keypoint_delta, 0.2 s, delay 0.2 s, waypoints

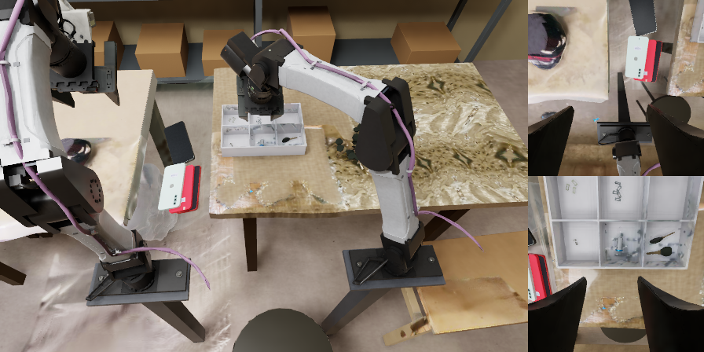R -4 627 603, -5 85 53, 100 2 6, 59. L -339 473 498, -5 88 47, 100 1 8, 87. Camera 777, 1 83 55, 100 -1 0

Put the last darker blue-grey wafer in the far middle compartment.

R501504499504503502513499499 L500500500504500500495499500
